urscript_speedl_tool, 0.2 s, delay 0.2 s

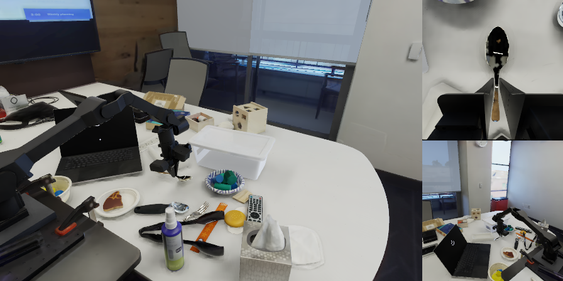R -144 577 841, 14 99 -8, -46 0 -89, 7. Camera 616, 0 45 89, 100 0 0

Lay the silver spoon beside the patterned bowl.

speedl(in_tool([0.037, 0.010, -0.004, 0.11, 0.00, -0.65]), a=5)
rq_move(253)
